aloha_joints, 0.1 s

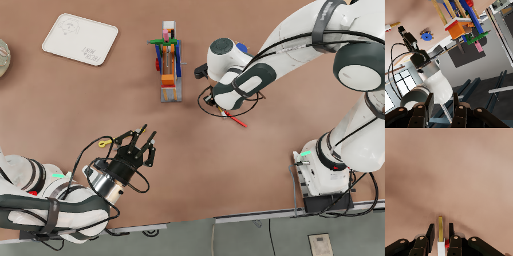R joints 57 14 -3 -144 5 153 24, 257 -167 37, -7 -5 -100, 42 -91 1, 25. L joints -66 -15 -51 -164 93 108 53, 76 91 281, 81 -58 -7, 54 69 47, 32. Camera -210 -24 1088, 33 -2 -94, -9 -100 -1
[-1.145, -0.259, -0.894, -2.857, 1.617, 1.887, 0.927, 0.36, 0.994, 0.249, -0.058, -2.506, 0.094, 2.671, 0.416, 0.28]

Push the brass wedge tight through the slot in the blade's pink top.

[-1.145, -0.259, -0.894, -2.857, 1.617, 1.887, 0.927, 0.36, 0.989, 0.281, -0.047, -2.506, 0.119, 2.714, 0.401, 0.27]
